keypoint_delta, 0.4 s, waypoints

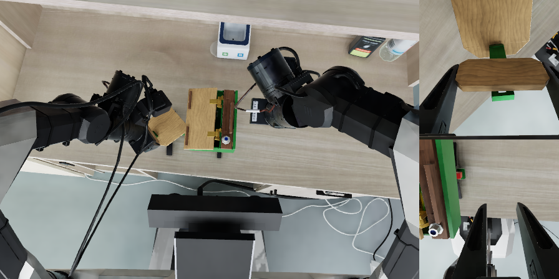R 130 604 200, -2 96 28, 100 4 -6, 27. L -149 685 182, 23 96 17, 58 0 -81, 75. Camera 830, 0 97 23, 100 0 0

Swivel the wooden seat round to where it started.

R500500500495500500504500500 L484501539462500494555500446
